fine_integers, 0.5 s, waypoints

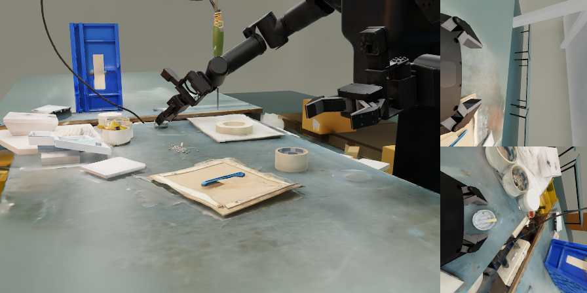R 509 -579 29, 53 -46 -71, -65 -76 0, 72. L 429 400 201, 95 19 -25, 19 -98 1, 107. Camera 860 1074 346, -32 -91 -24, -94 33 0
50873,-57882,2949,25096,-9354,10384,7226,42870,39966,20065,-23872,-2429,-18507,10660

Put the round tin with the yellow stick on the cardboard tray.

51620,-58540,1921,25123,-9300,10357,6897,42870,39965,20065,-23875,-2420,-18499,10660
